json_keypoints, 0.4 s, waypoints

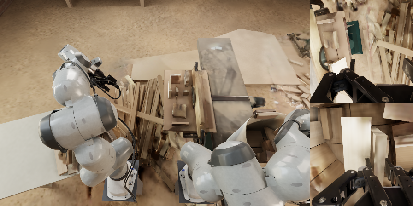R 16 -645 302, -26 2 -96, 96 -9 -27, 27. L 440 281 298, -8 -52 -85, 14 84 -53, 80. Camera -153 -11 1127, 51 3 -86, 3 -100 -2
{"right": {"points": [47.4, -647.1, 417.9, -6.8, -643.2, 308.4, 38.0, -647.2, 296.1]}, "left": {"points": [448.8, 343.4, 400.6, 446.6, 322.8, 272.3, 432.8, 239.2, 324.7]}}

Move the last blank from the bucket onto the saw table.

{"right": {"points": [51.6, -646.8, 432.2, 10.0, -645.5, 319.2, 29.4, -647.1, 313.9]}, "left": {"points": [449.0, 344.1, 400.3, 446.7, 322.9, 272.0, 432.9, 239.2, 325.2]}}
